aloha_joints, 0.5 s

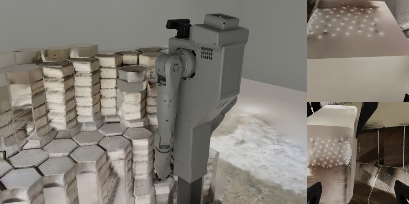R joints -10 -40 83 67 40 0 -28, 302 -119 704, 56 65 -52, 49 24 84, 89. L joints 1 1 -39 -23 -71 -22 -38, 314 -19 619, 67 -60 -42, -60 -12 -79, 78. Camera -1037 1148 1836, 73 -59 -34, -63 -78 0
[0.012, 0.026, -0.674, -0.399, -1.234, -0.381, -0.658, 0.86, -0.179, -0.693, 1.448, 1.163, 0.707, -0.003, -0.497, 0.99]

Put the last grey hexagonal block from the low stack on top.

[0.012, 0.026, -0.674, -0.399, -1.234, -0.381, -0.658, 0.43, -0.209, -0.682, 1.470, 1.006, 0.713, 0.187, -0.521, 1.00]
